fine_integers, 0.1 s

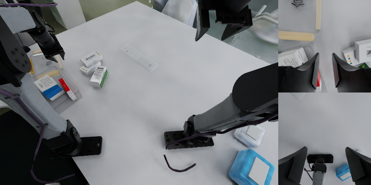R 271 -273 319, 46 -1 -89, -2 -100 0, 87. L 419 367 109, 41 25 -88, 50 -87 -1, 29. Camera -83 -2 552, 52 -6 -85, -7 -100 3
27070,-27279,31882,30480,-229,7368,8695,41858,36663,10885,-28210,-7439,-7072,2867

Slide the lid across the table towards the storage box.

27057,-27275,31892,30481,-229,7371,8700,45742,38141,11054,-28244,-6826,-7789,2922
